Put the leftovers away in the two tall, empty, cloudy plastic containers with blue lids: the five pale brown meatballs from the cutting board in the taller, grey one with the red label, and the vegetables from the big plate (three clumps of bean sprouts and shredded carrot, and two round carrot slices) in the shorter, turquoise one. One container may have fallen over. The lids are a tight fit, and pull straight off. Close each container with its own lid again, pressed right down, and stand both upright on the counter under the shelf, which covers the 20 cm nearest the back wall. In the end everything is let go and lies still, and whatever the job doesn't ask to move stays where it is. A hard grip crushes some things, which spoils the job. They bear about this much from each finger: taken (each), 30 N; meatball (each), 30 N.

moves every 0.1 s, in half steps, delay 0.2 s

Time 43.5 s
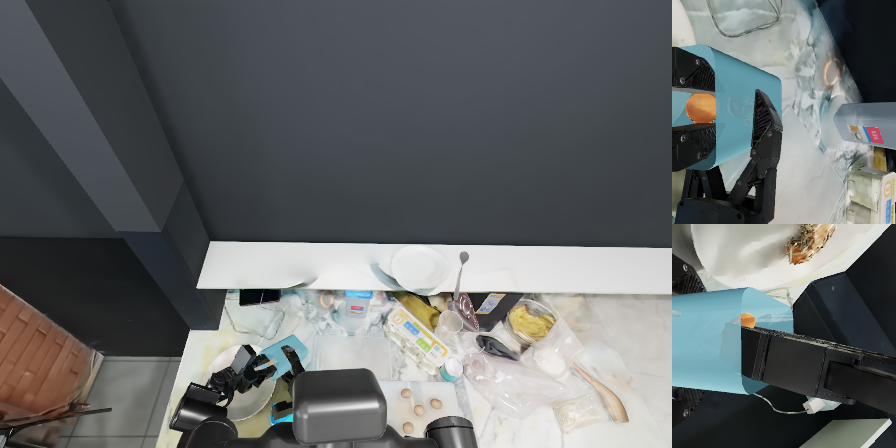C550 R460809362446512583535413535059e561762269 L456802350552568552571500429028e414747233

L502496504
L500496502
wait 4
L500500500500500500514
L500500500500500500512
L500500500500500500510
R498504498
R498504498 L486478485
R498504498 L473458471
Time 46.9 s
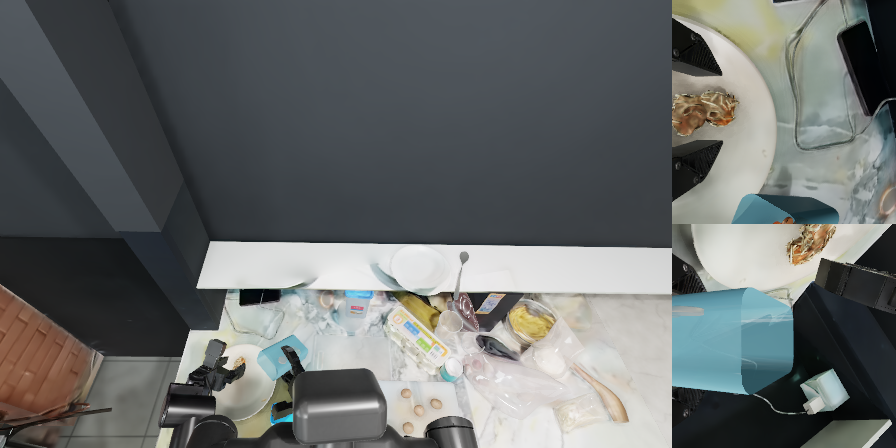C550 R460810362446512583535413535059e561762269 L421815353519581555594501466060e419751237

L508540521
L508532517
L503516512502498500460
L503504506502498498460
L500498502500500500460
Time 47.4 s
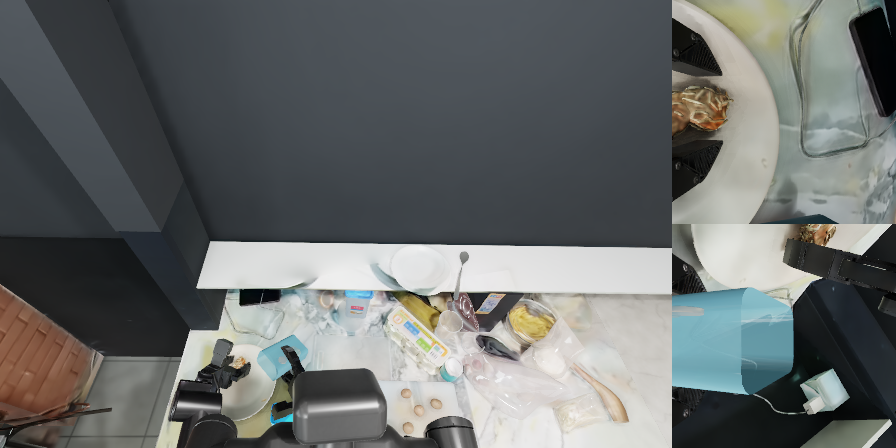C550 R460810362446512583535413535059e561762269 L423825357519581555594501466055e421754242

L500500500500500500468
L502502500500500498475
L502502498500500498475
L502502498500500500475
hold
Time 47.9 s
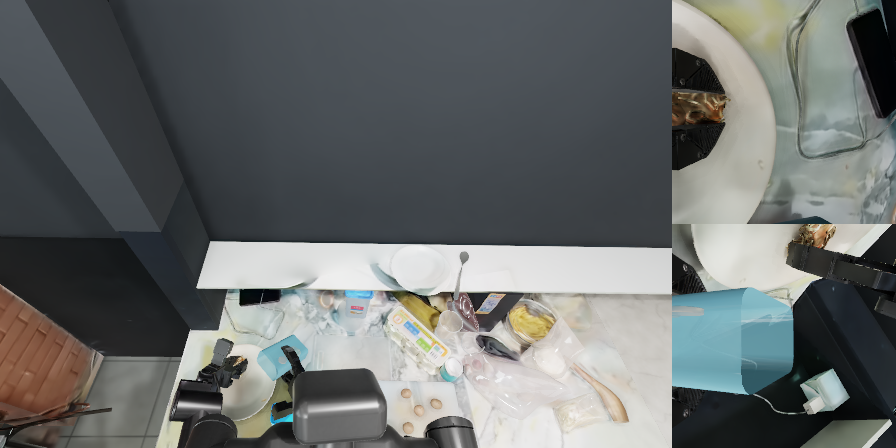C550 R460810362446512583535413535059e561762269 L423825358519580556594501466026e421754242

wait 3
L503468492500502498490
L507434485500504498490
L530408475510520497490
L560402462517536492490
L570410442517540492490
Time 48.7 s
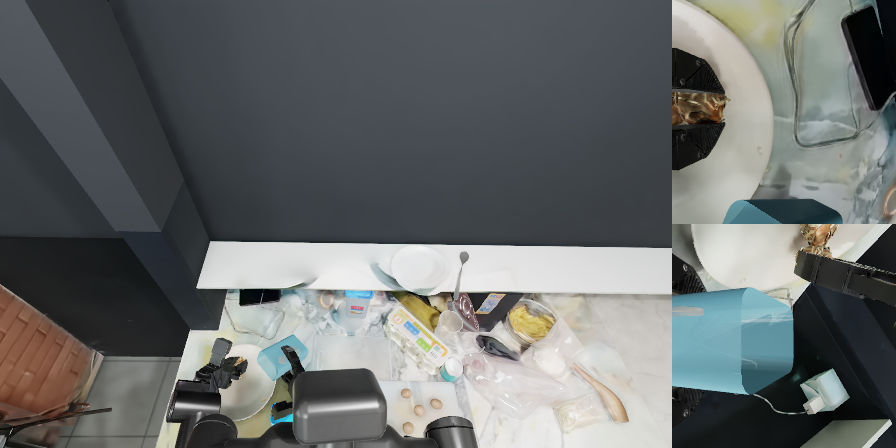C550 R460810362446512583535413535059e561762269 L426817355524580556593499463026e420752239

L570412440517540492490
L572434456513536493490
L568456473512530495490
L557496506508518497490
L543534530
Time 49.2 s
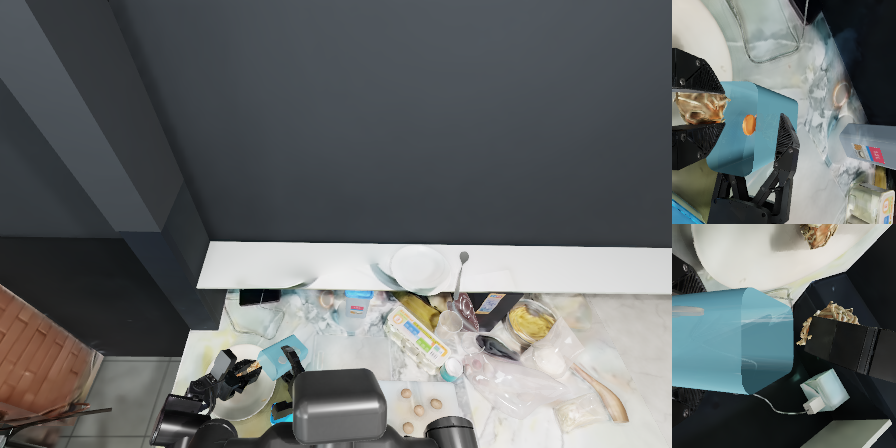C550 R460810362446512583535413535059e561762269 L445796344549569554575499434026e415742226

L537540542
L535532543
L519514528
L506498516
L497494510
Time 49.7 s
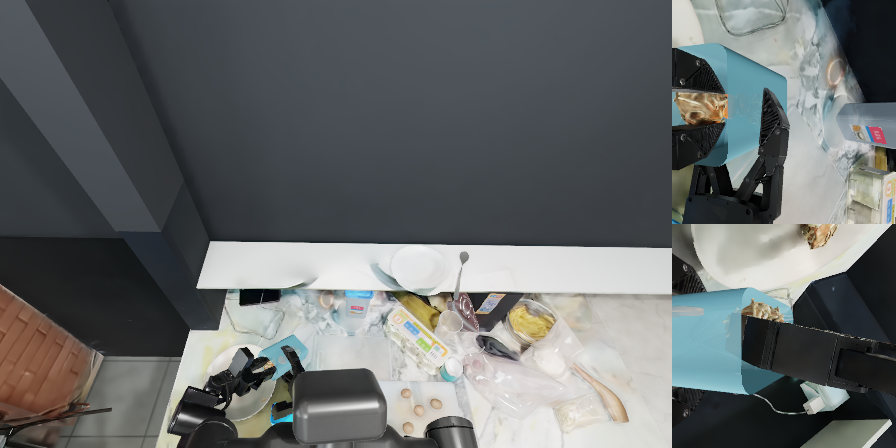C550 R460810362446512583535413535059e561762269 L456804349552568552571499430026e415746231

L497494508
L499494506
L498494504
L498496504
hold
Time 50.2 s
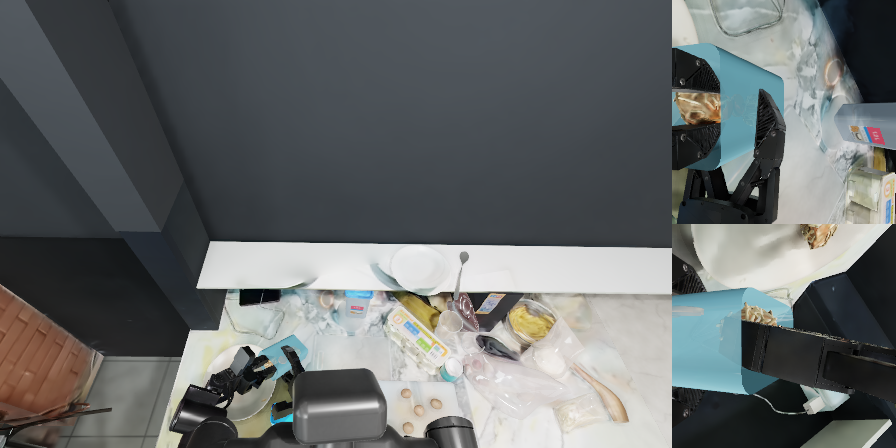C550 R460810362446512583535413535059e561762269 L456804350552567553571500430026e415747232

hold
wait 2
L500500500500500500514
L500500500500500500512
L500500500500500500510
L500500498
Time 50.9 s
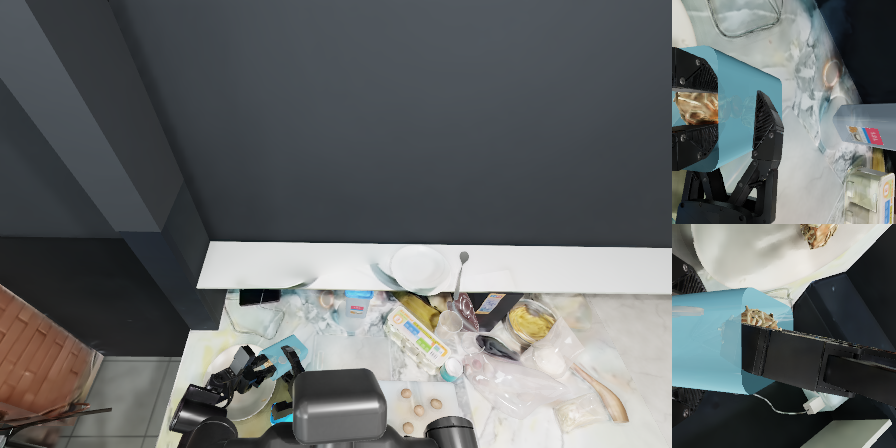C550 R460810362446512583535413535059e561762269 L456803350552567553571500430030e415747232

L484480484
L469460469
L444462460496500504523
L427474455493502507523
L409514475491504511517
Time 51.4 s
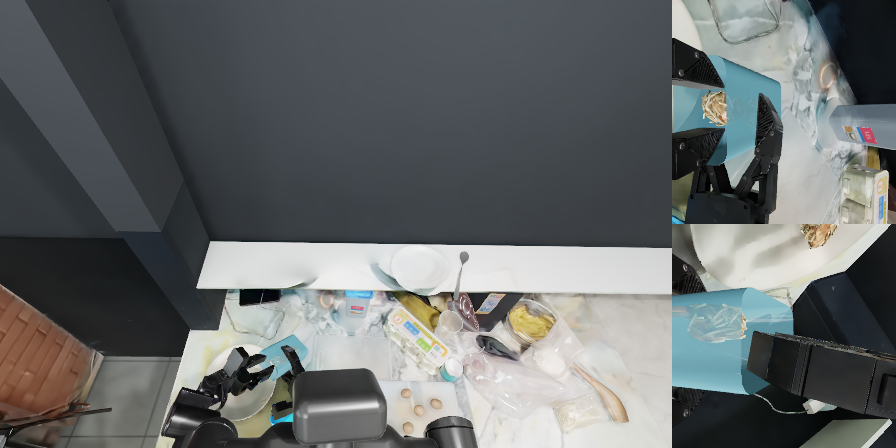C550 R460810362446512583535413535059e561762269 L451798347552567553571500430040e414744230

L399550494488506515507
L396564503486508516500
L399560511488508515500
L416550509491506511500
L438536506493506509500
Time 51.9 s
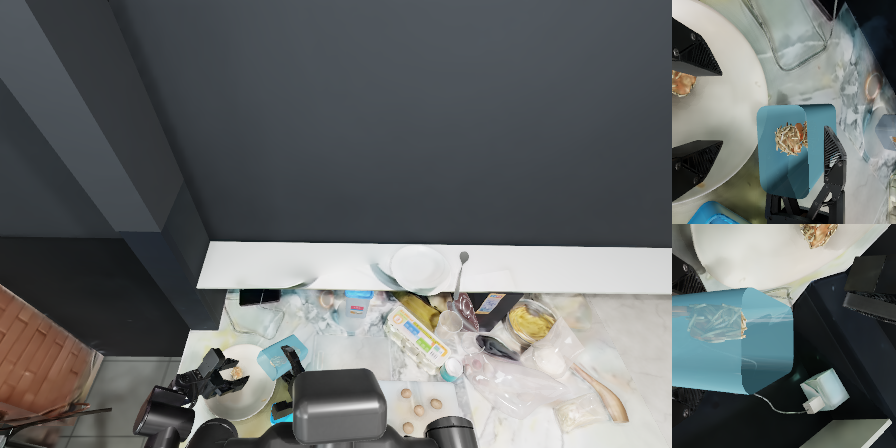C550 R460810362446512583535413535059e561762269 L428805343547577543567501426060e404739231

L468520501494502505500
L492506503
hold
hold
hold
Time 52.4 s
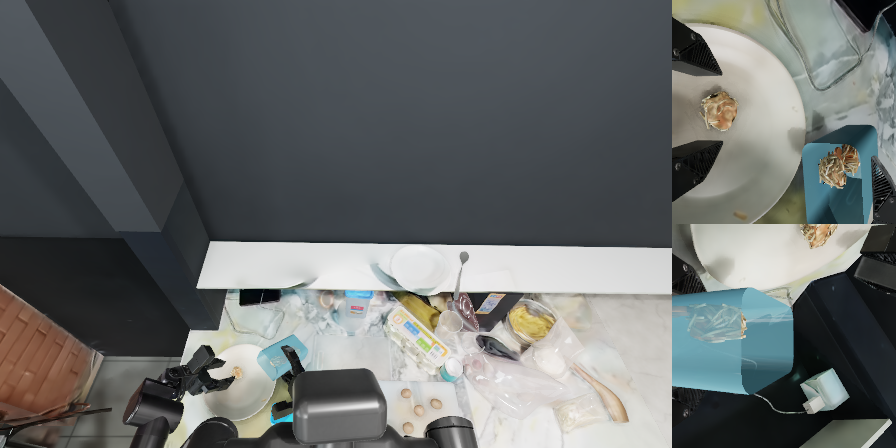C550 R460810362446512583535413535059e561762269 L417812344544581539565501424060e399738237

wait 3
L509518505
L517538512
L522546516
L522548518502502498500
L518540516
L513532513
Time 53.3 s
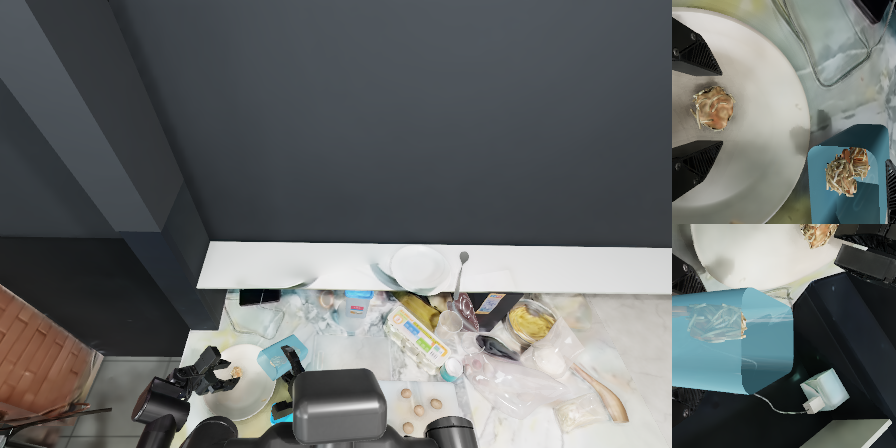C550 R460810362446512583535413535059e561762269 L420819346545581538565500424060e400740240

L507516509500500500460
L502504504500500500460
L500498502502500502460
L500500500500500502468
L500500500500500500469
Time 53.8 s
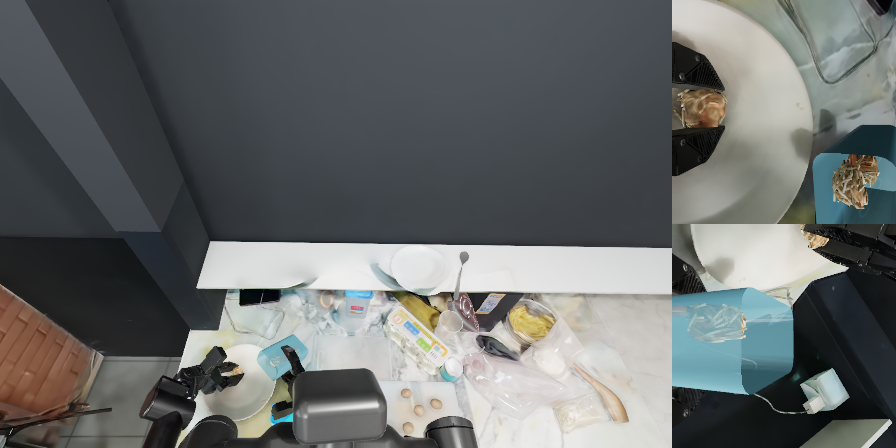C550 R460810362446512583535413535059e561762269 L423825348545581538564500423032e402743243

L500500500500500500469
L500500500500500500469
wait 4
L502466496
L501434494502498498490
L535414486509496493490
L568410475511492489490
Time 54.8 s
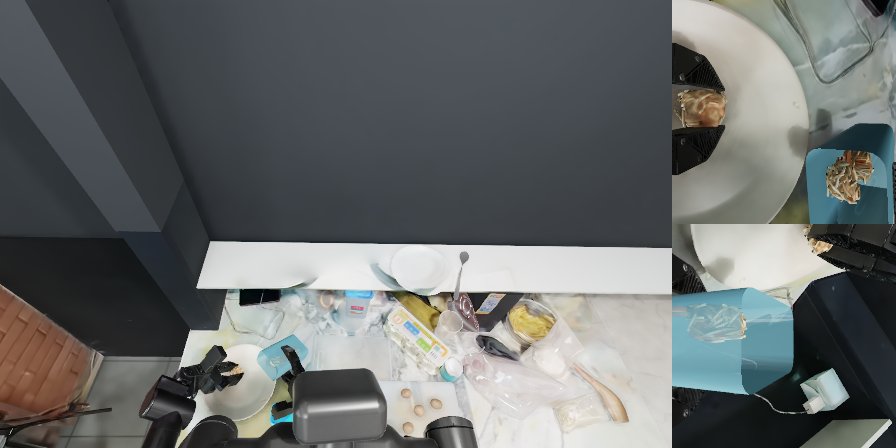C550 R460810362446512583535413535059e561762269 L423820348545581538565500424032e402742241

L589410469512492485490
L587410471512492485490
L583438481511492487490
L580460496509494489490
L564504513503496492490
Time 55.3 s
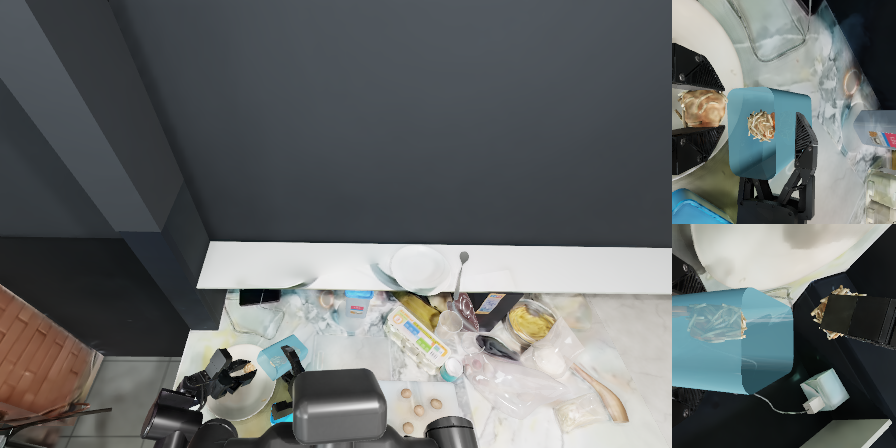C550 R460810362446512583535413535059e561762269 L441797343550571549569501428032e409741228

L547534531
L538544536
L536540536
L520522522
L507504511
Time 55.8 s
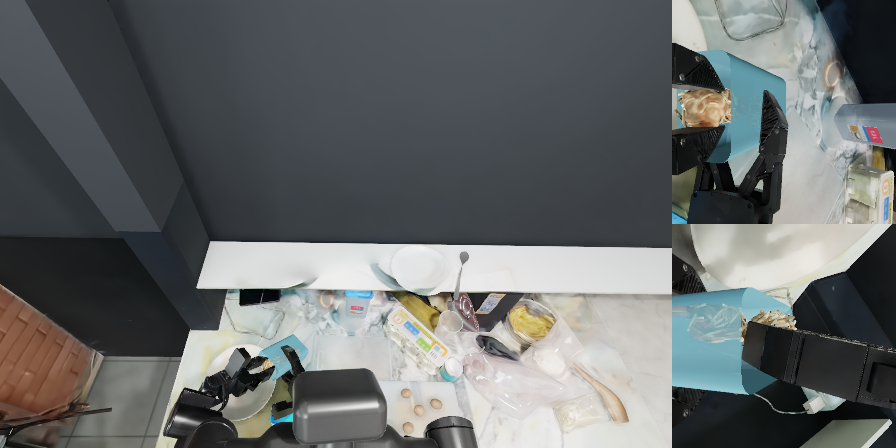C550 R460810362446512583535413535059e561762269 L454802348552568552571500430032e415745230

L500498504
hold
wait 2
L500500500500500500514
L500500500500500500512
L500500500500500500510
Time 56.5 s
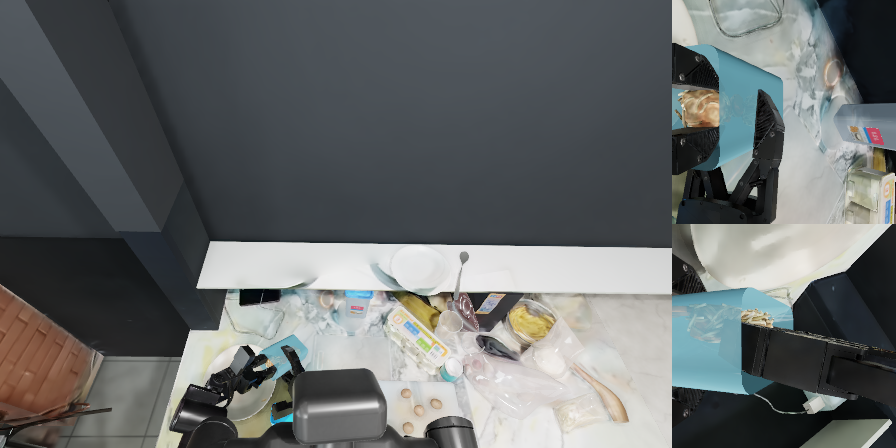C550 R460810362446512583535413535059e561761269 L456803350552567552571500430032e416747232

hold
R509498493488492505490e540498518 L486478485
R519494488479484510490e568494519 L473460471
R531486487471476511490 L463460452502510502540
R537482484463472516490 L467468433502520500540
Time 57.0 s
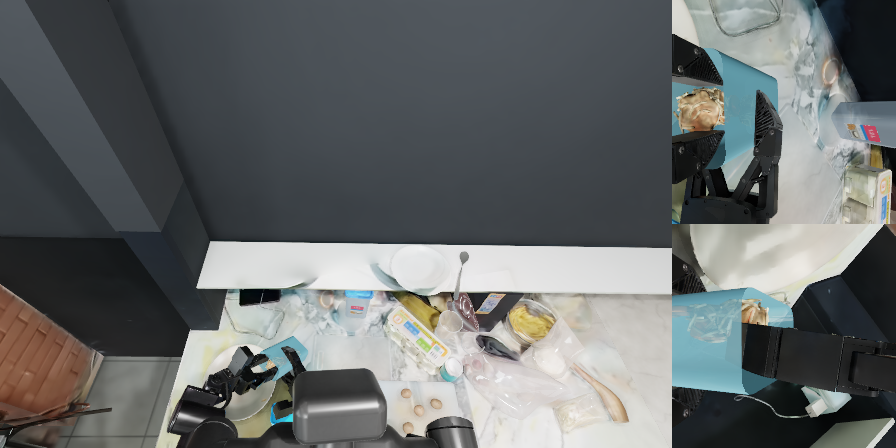C550 R461810361442516580536417543059e566761270 L455800348553567552571499429042e415745231

R543476491464472518490 L490508425502534496540
R541480492462470518490 L518542422503546492524
R533480493462470518490 L526560421501552492513
R532482495461472516490 L530558424501552492505
R525486493461472516490 L529554433501552492500
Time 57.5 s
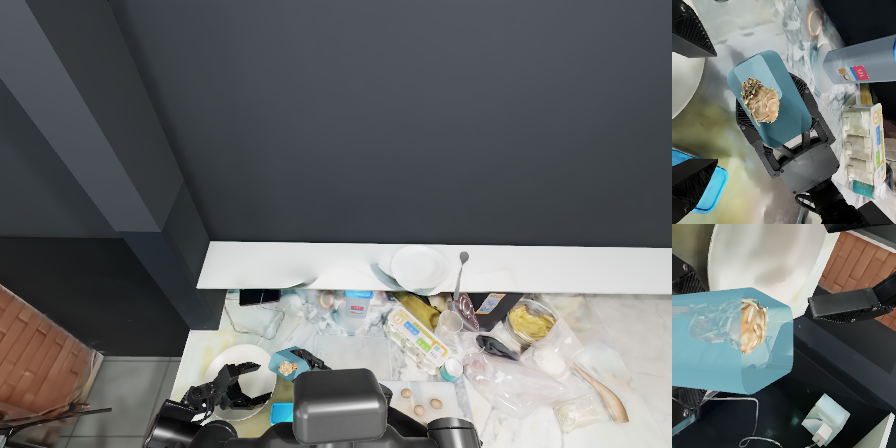C550 R468808354420530551530446579059e585757275 L455798331570561537546500411091e409737225

R521488492462470518490 L529550435501552490500
R515490492462472518490 L521540452503540492500
R514492495463474516490 L517532466504530496500
R506490497471478513490 L508518483502516498500
R504492502477484510490 L500506500
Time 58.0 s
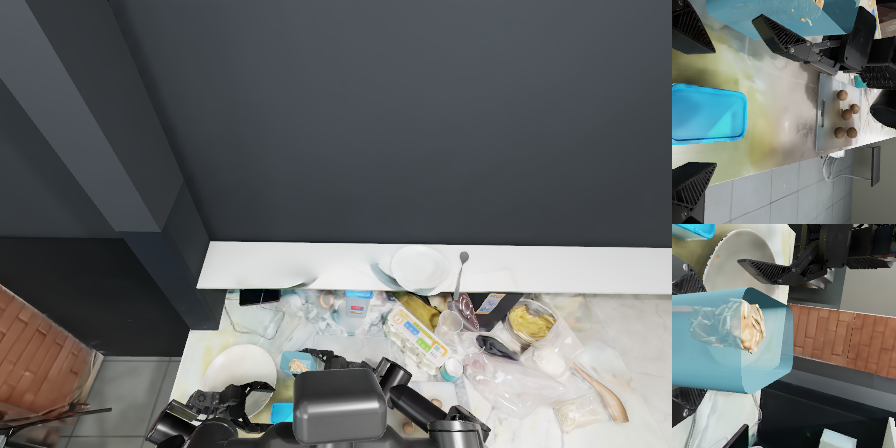C550 R473805348405528514510485598059e589754283 L463810314585553504504501400094e402739235

R500492504488492505490 L496502502
R499496506
R498496504e491504495
R498496502e491504495
R496496502
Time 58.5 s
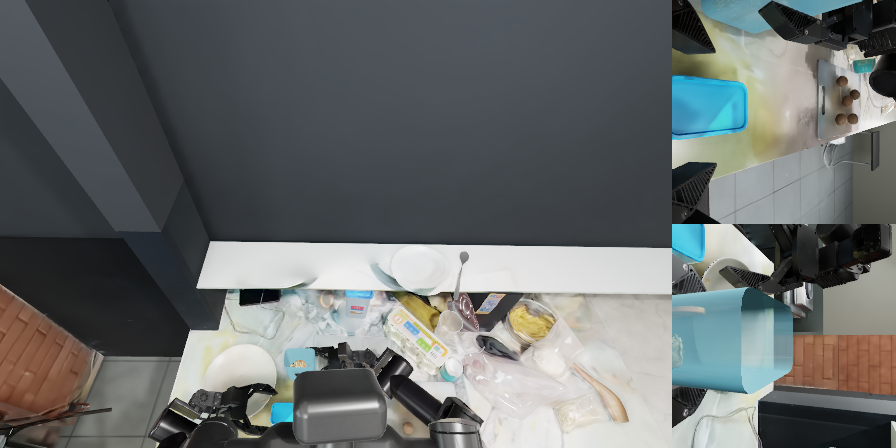C550 R474805347403524500500499600059e586754288 L464811313585553501500501400094e402741238

R498496500
R498496502
hold
hold
hold
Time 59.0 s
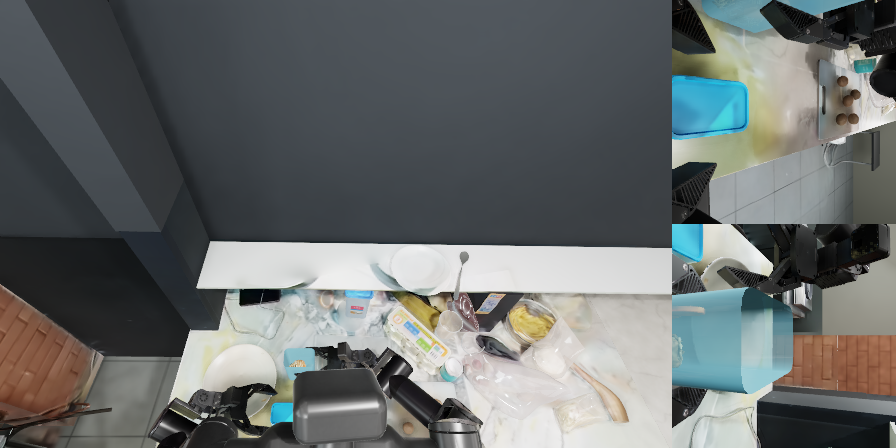C550 R474804348403524501500499600059e585754288 L464811313585553501500501400094e402741238

hold
hold
L518520500
L536538500
L547544503
L545544505500498500500
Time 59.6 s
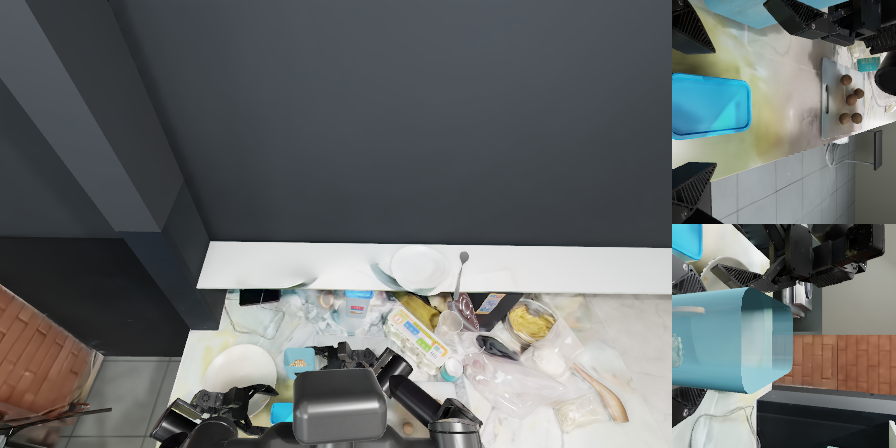C550 R474804348403524501500499600059e585754288 L466814313585553500500501400094e403742239

L535538506
L527532505
L513516505500498498460
L506502503500500498460
L502500504500500500460
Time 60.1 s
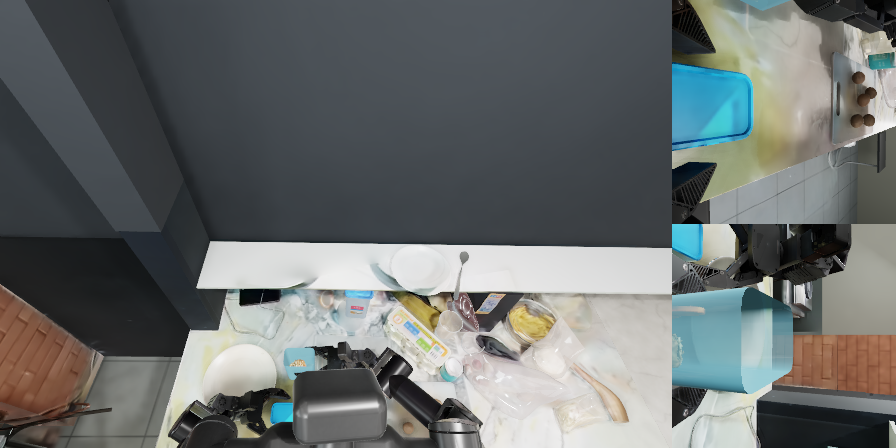C550 R474804348403524501500499600059e585754288 L474824313584554500500500400091e409747242

L502500502500500500460
L500500500500500500460
L500500500500500500460
hold
hold
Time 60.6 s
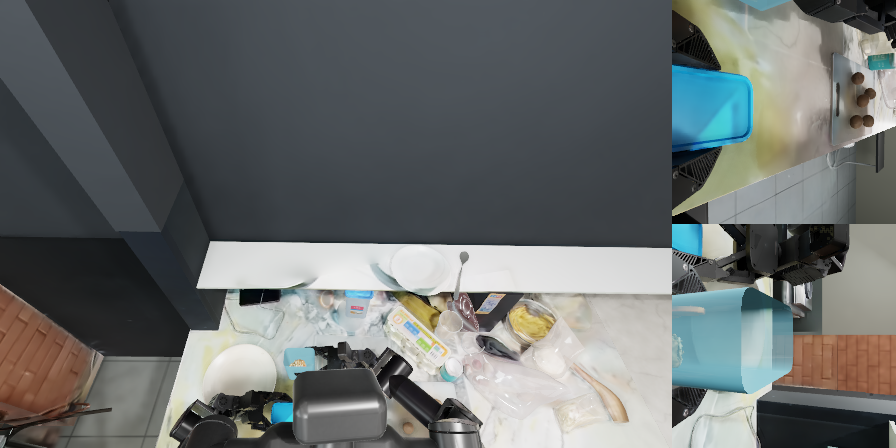C550 R474804348403524501500499600059e585754288 L474824313585553500500500400069e409747242

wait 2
L500466502
L502434504
L501400508
L503382508
L503372512
L503372512
L504372520
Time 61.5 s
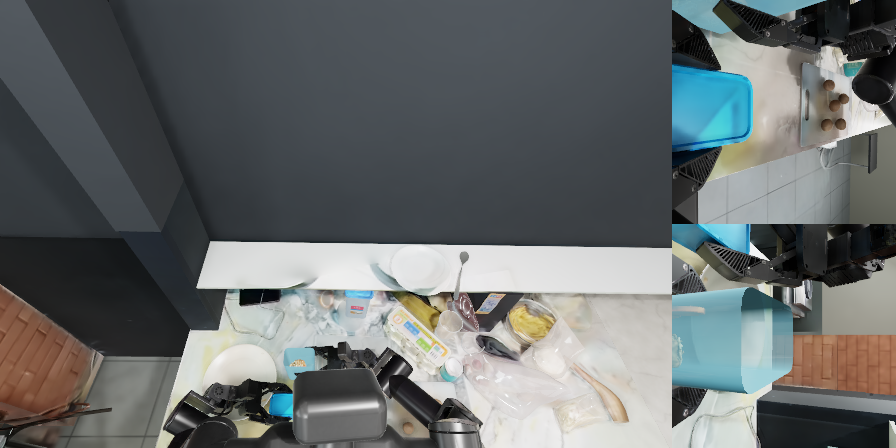C550 R474804348403524501500499600059e585754288 L475802316585553500501499400069e404742238

L506374523
L516402559
L524430596
L531466619
L533494627506500499490
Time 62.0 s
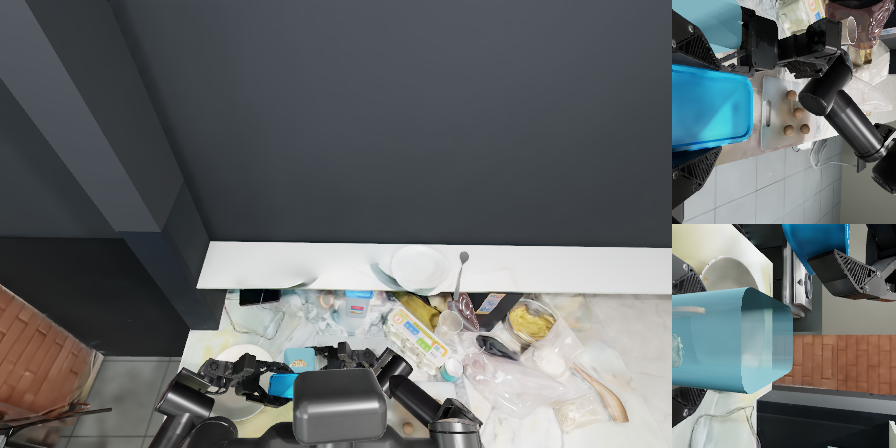C550 R474804348403524501500499600059e585754288 L478775325585553500501498400069e399740243

L524514596
L517520563
L507516529
L503504512
hold
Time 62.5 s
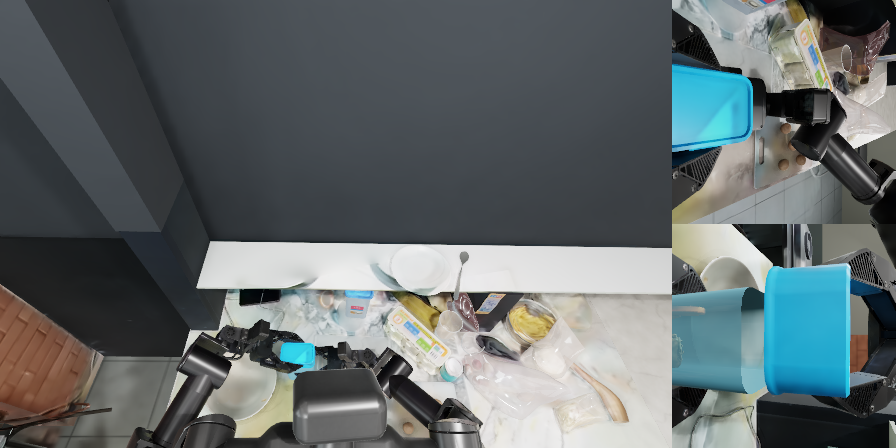C550 R474804348403524501500499600059e585754288 L484776347585553500501500400069e401746265

hold
hold
L500504500
L500508500
L500512498502502500490
L500516498
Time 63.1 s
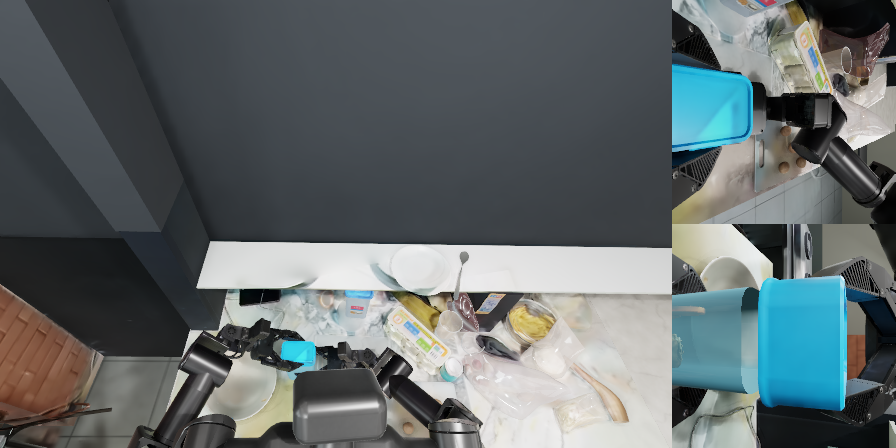C550 R474804348403524501500499600059e585754288 L484777348585553501501500400069e402747266

L500518498
L502516498
L500512498
L500508498
hold
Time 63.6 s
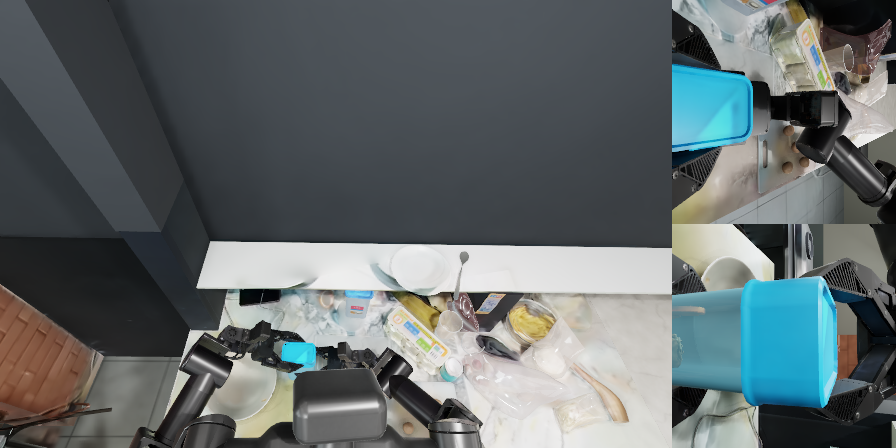C550 R474804348403524501500499600059e585754288 L484780348585553501500501400069e402747266

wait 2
L500518498
L500534498
L500538498
L500530498
L500524498
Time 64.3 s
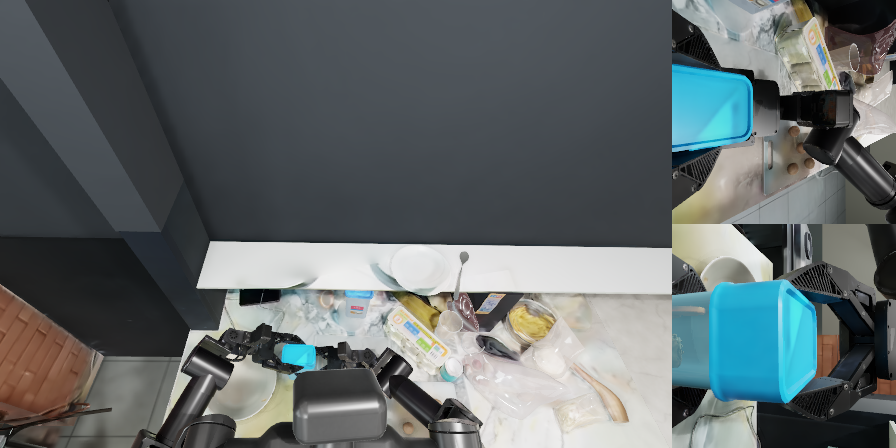C550 R474804348403524501500499600059e585754288 L484784348585553501500502400069e403748265

L500524500
L498518500
R498494500 L496512498
R496492500 L496512498
R496492500 L496512498
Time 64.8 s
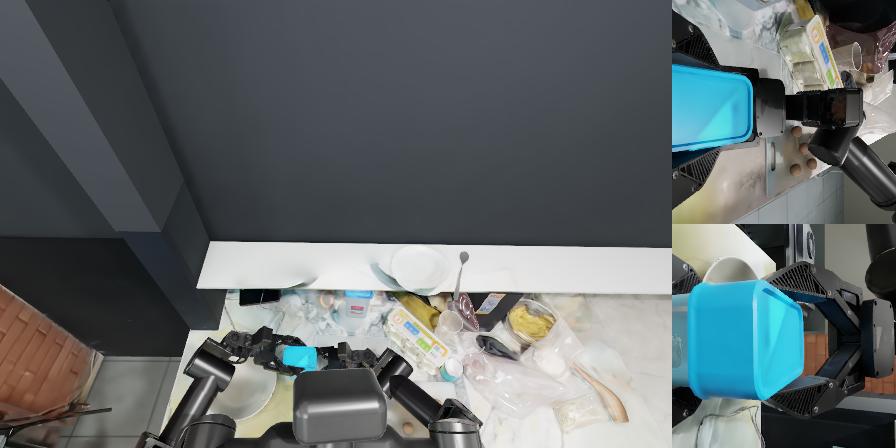C550 R475805348403525501501500600059e585754288 L485788348586552501500502400069e404749265

R496492498 L496512498
R498494500 L496512498
R498494500 L496512498
R498494498 L496512498
R498494498 L494512499
R498494500 L494512499
R498496500 L494512499
R498496498 L494512499
R498496498 L494512499
L494514499
L496514498
R500506498 L496512498
R500506498 L496512498
R500506498 L496512498
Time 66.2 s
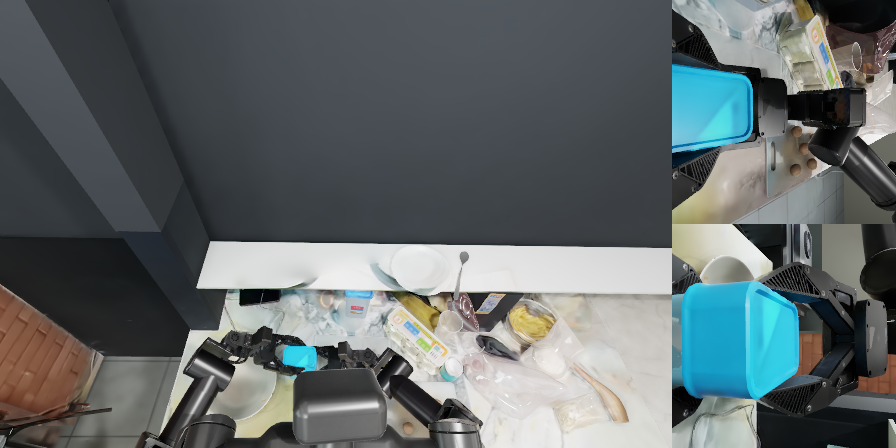C550 R474804348403524501501499600059e585754288 L484788348586552501500502400069e404749265

R500506498 L496512498
R500504498 L496512498
R500504498 L496512498
R500504498 L496512498
R500504498 L496506498496498502535
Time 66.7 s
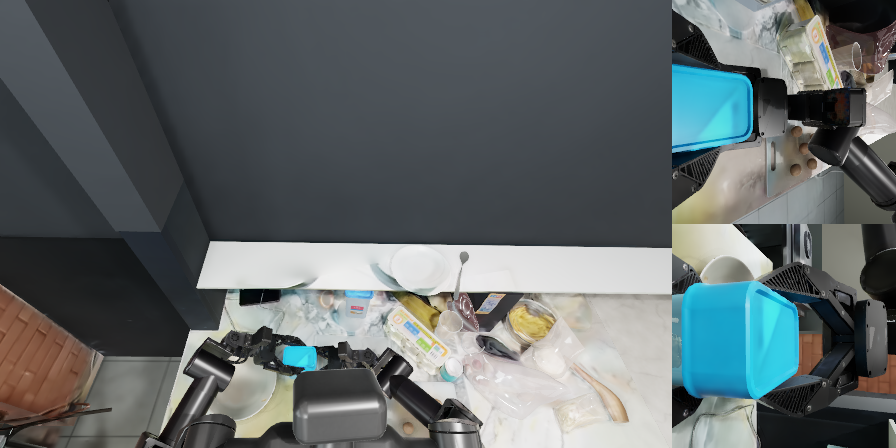C550 R474804348403524501501499600059e585754288 L484788348586552501500502400069e404749265

R500504498 L496502498496498502535
R502508500 L496498498498500500530
R515524507497504494490 L498494500500500500514
R513520505 L476490500
R508512503 L454484501
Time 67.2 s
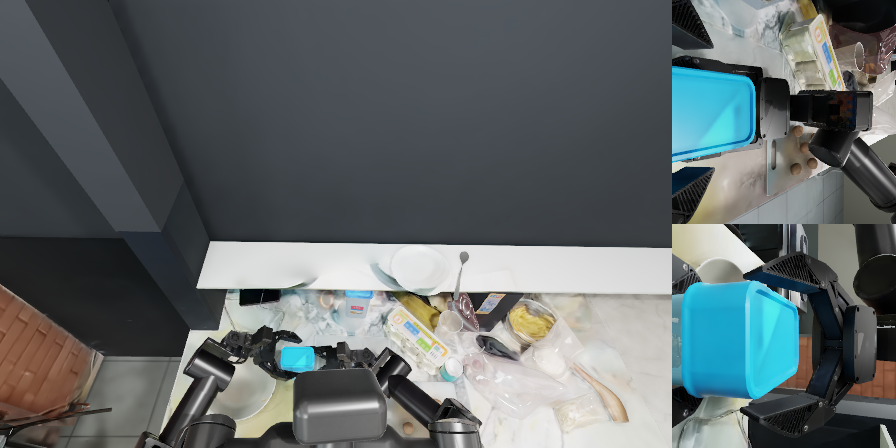C550 R473802347402522500500498600059e585754288 L484788347585552500500500400101e404748265

R504508502 L430478501
R504504502 L420476500
R503504532500514500490 L428482501
R502502560500528500490 L442488502
R499502587500540500490 L468494499
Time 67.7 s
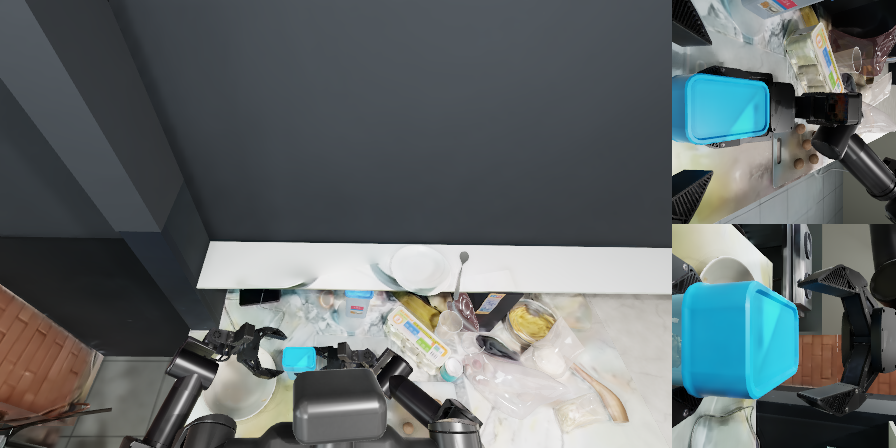C550 R474804349403524503503499600059e585754287 L471783347585552500500501400103e399745263

R497500603500546502490 L488498501
R497500611500550502490
R499502611498552502490
R497502609498552502490e437514496
R497502611500550502490
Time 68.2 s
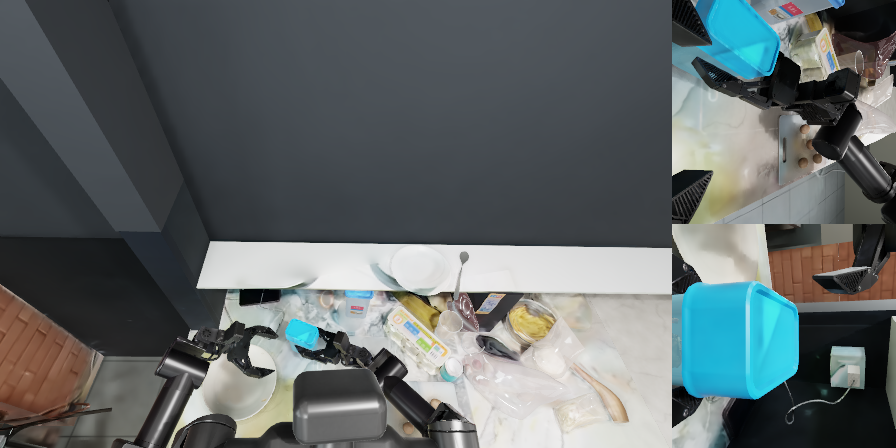C550 R475806375412524542543498590059e578756286 L465781348585553501501500400103e397743262

R496500613500552502490
R498498615500552502490
R490500594500540502490
R488504576500528502490e448468576
R487512550500514500490e473458587
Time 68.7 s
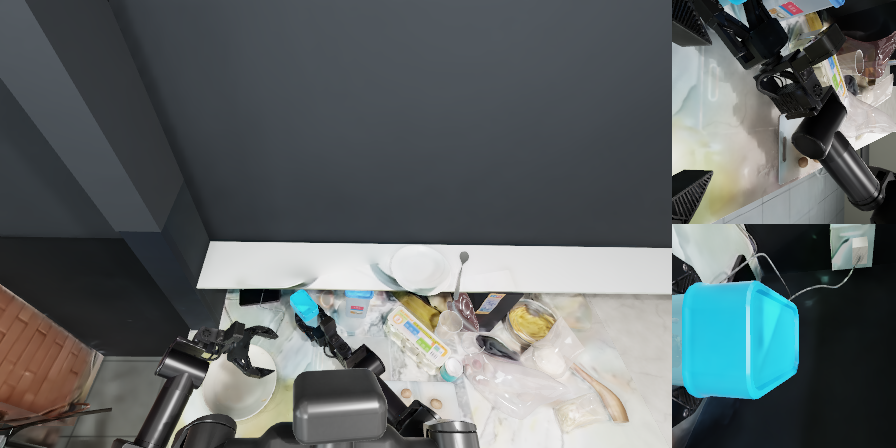C550 R477808404441524577579499561059e561757290 L465781348585553500500500400103e397743262

R481514528506498495490
R487508511506496495490
R492504505505494489490
R494502501
hold
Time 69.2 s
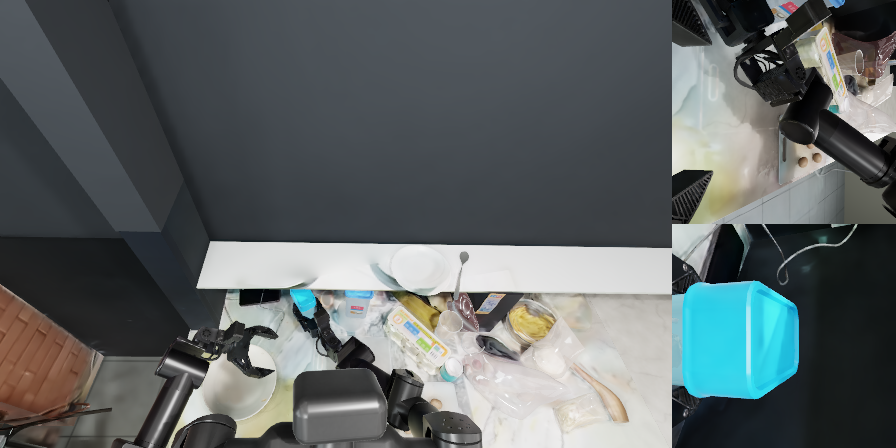C550 R475810413449523583585500552059e553749306 L465781348585553500500500400103e397743262

hold
hold
R500502498500500500540
R500502498500500500540
R500502498500500500540
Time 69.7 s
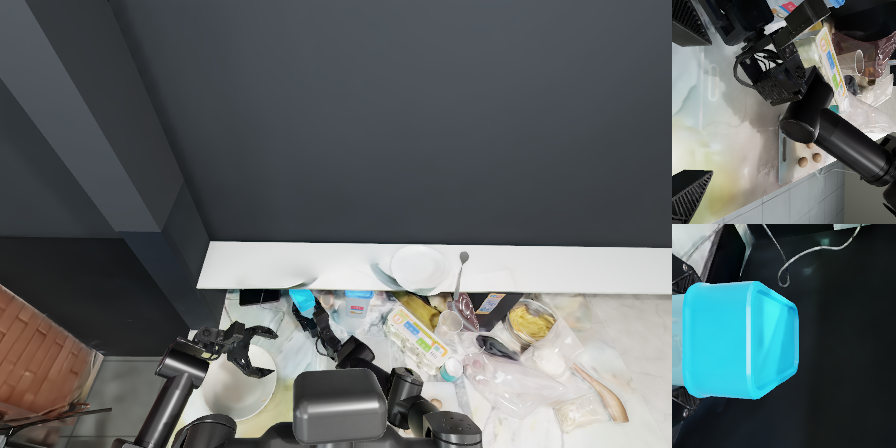C550 R474810413449523583585499553060e553749307 L465781348585553500500500400103e397743262

R498500498500500500523
R515496470500500500509
R532494444
R554502422
R559500413500502500500
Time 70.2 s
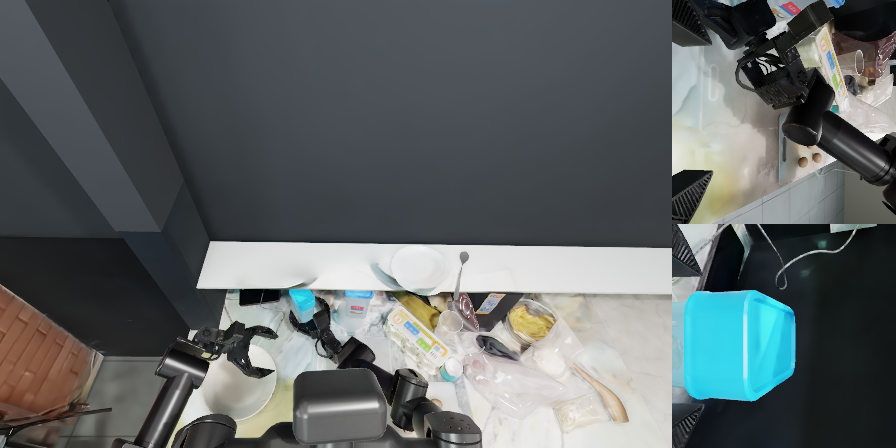C550 R476809410449523583585499552103e558750305 L465781348585553500500500400103e397743262

R583504429498518500500
R603510445496532500500
R615514464496542500500
R623516479496548500500
R623516485496550500500
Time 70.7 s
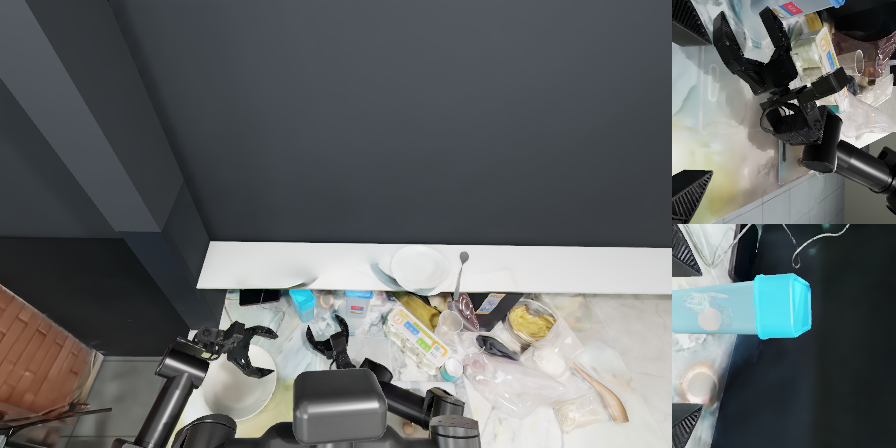C550 R497809394465524590593499536103e580754293 L465781348585553500500500400103e397743262

R625516485496550500500
R601512487496540500500e497514454
R579510490496532500500e492512461
R544508493498520502500
R510502497
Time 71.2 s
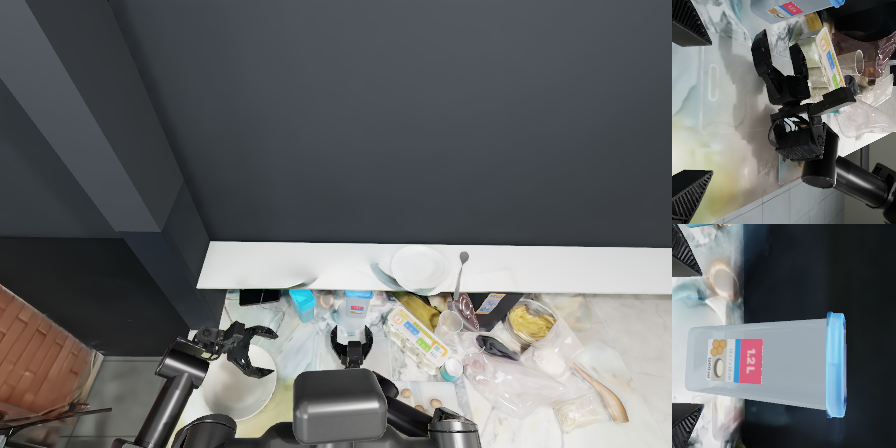C550 R526812391504527596600500496103e583756283 L465781348585553500500500400103e397743262

hold
hold
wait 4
R503516528500506498500
R504532554500512498500
R503528568500510500500
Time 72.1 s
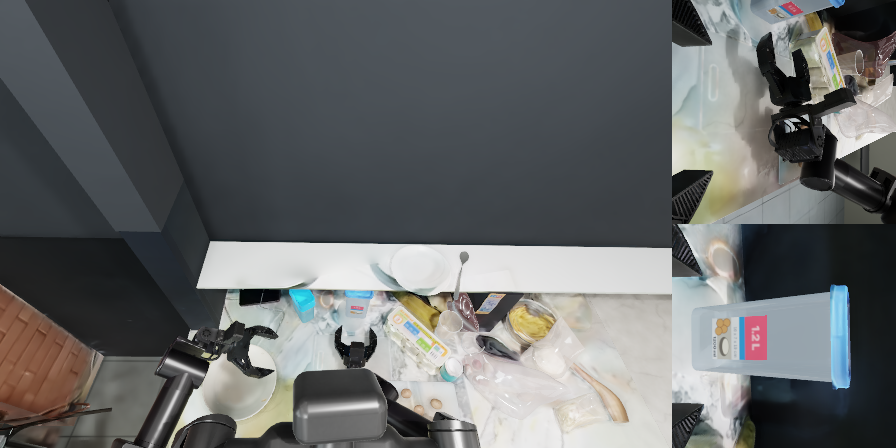C550 R530814391510527596599500490103e580757282 L465781348585553500500500400103e397743262

R507524568500508500500
R512518561
R508512555
R512510553
R509510551
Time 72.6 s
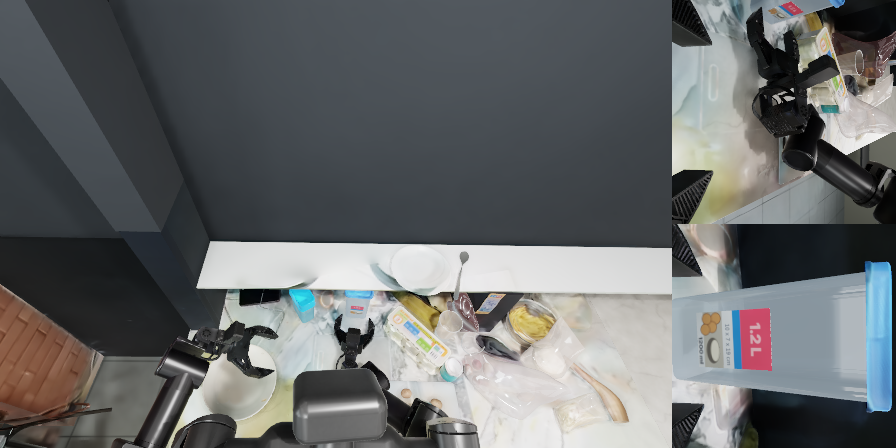C550 R531821406516528595599500483103e565757291 L465781348585553500500500400103e397743262

R507504531500500500460
R503498512500500500460
R502500504500500500460
R502500502500500500460
R502500502500500500460
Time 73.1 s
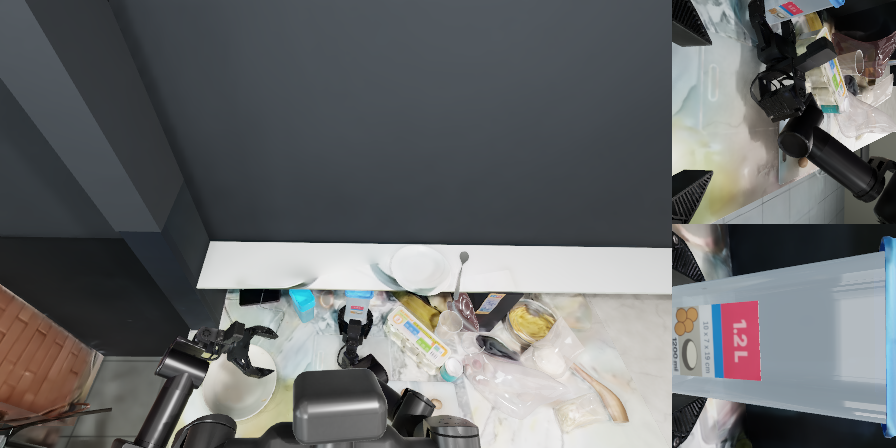C550 R532822413516527595599500483088e558755297 L465781348585553500500500400103e397743262

R502500502500500500460
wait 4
R500478498 L521512508503484494500
R498456496500498500490 L542524518507470489500
R472458467502478502490 L566540513504456483500
R449474437502462502490 L578544520506446481500
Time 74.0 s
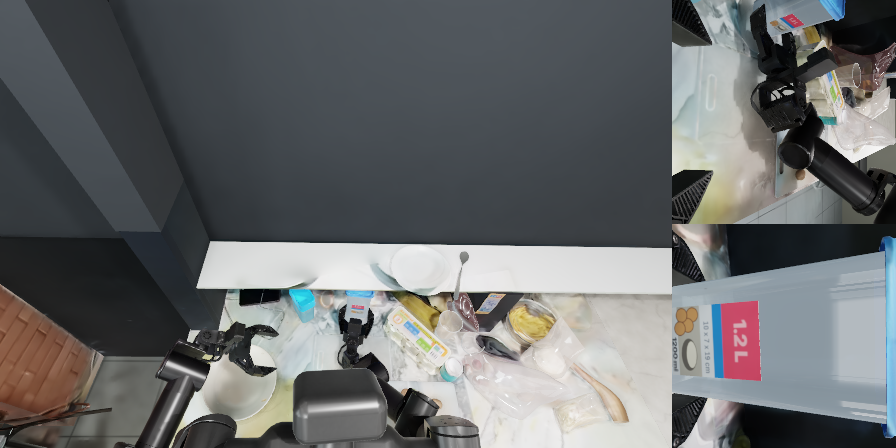C550 R533820413517528595599499483088e562755295 L468782350586551509509503400103e400744259

R443492413502454500490 L586546515506444477500
R438490410502452500490 L588546515506446477500
R440492410502452500490 L575538510504456481500
R441490412502452500490 L561530506502466484500
R443490413502452500490 L532516503501482490500
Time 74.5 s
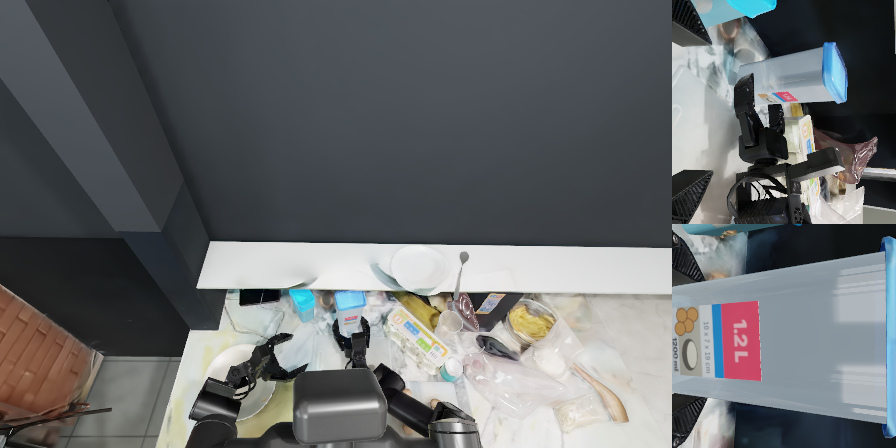C550 R520814397482526595598500518088e584755286 L485793358577535553555506416103e420753242

R443488415502454502490e541486472 L516506494e486496499
R455492432502464502490e528492475 Le467492507
R468494447502474502490 L502502496
R485494473502486500490
R493496491
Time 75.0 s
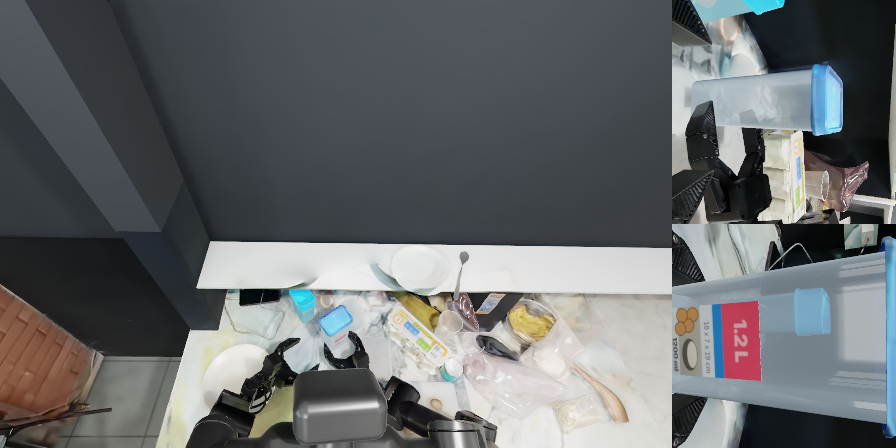C550 R507813377447525581584500554088e596751281 L491796359572530562564503423103e426754238

R496496498
R496496498
R496496498
R496496498
R498496500
hold
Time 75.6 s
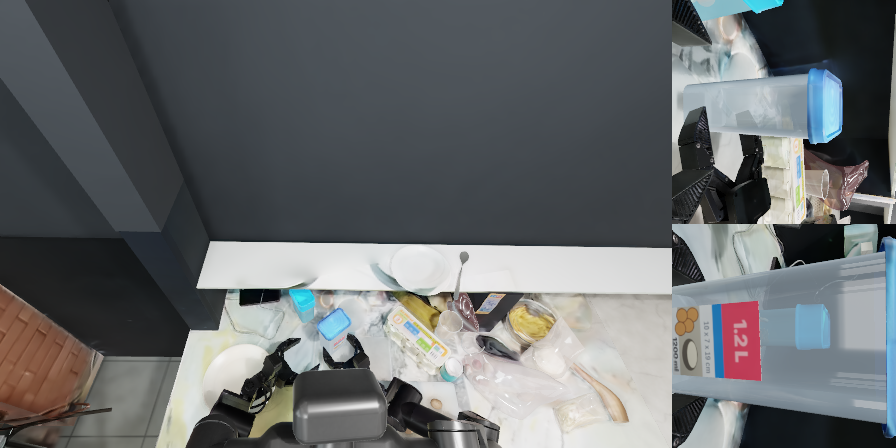C550 R506812375444525579582500558088e597751280 L491796359573530562564503423103e426754239

hold
L520500518
L540498536
L551498547
L553502549e510520555
L551508547e504516558
L551510543
